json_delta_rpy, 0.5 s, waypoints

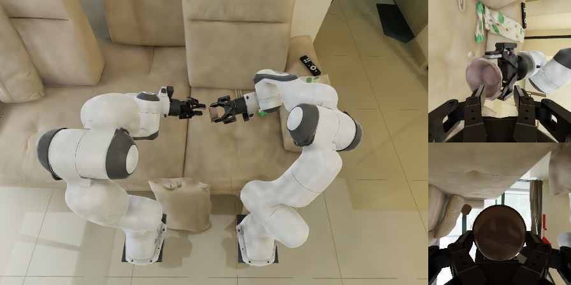R 489 -50 225, -19 96 -22, -98 -20 0, 72. L 472 11 273, 19 -90 -39, 8 -38 92, 40. Camera -184 -37 1194, 47 -1 -88, 0 -100 2

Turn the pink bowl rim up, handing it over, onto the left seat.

{"right": {"position": {"x": -2.7, "y": -0.2, "z": 1.3}, "rotation": {"roll": -1.1, "pitch": -0.1, "yaw": 0.3}, "grip": 0.38}, "left": {"position": {"x": 5.1, "y": -20.5, "z": -8.7}, "rotation": {"roll": -4.4, "pitch": -0.9, "yaw": 0.2}, "grip": 0.47}}
